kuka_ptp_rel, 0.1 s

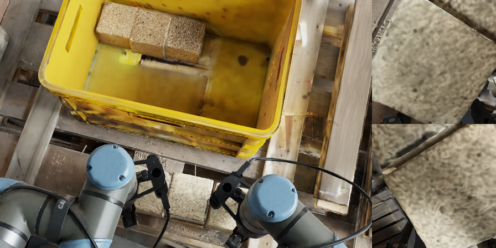R joints -31 -62 -142 -70 95 -4, 220 -132 124, -9 1 -100, 89 -46 -8, 72. L joints -92 -57 -143 -75 91 55, 207 139 123, -8 -1 -100, -84 -54 8, 71. Camera 129 -19 1151, 27 7 -96, 25 -97 0

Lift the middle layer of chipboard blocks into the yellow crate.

R: PTP_REL {A1 0.14, A2 -0.09, A3 0.10, A4 0.02, A5 0.01, A6 0.12}
R: GRIP(71.2)
L: PTP_REL {A1 -0.23, A2 -0.28, A3 0.04, A4 0.23, A5 -0.02, A6 -0.22}
L: GRIP(71.6)
